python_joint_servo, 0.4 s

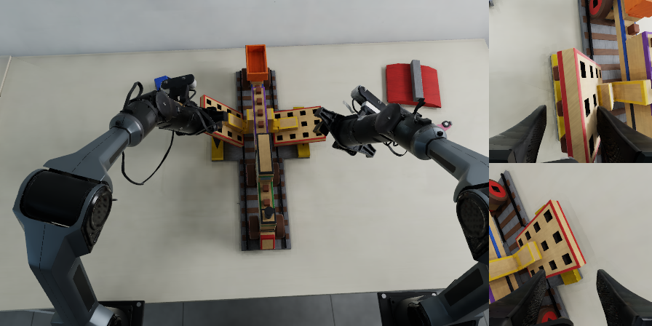R joints 10 105 -60 37 28 10, 399 -173 80, 40 34 -85, -40 -77 -50, 58. L joints -15 115 -76 -32 33 9, 437 112 86, 37 -38 -85, -12 -92 36, 57. Camera -25 34 827, 43 -1 -90, -3 -100 0
right.servo_j([0.173, 1.839, -1.048, 0.650, 0.494, 0.180])
right.gripper.move(0.058)
left.servo_j([-0.270, 2.005, -1.325, -0.554, 0.580, 0.162])
left.gripper.move(0.057)

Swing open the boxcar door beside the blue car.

left.servo_j([-0.173, 2.128, -1.378, -0.775, 0.704, 0.427])
left.gripper.move(0.058)
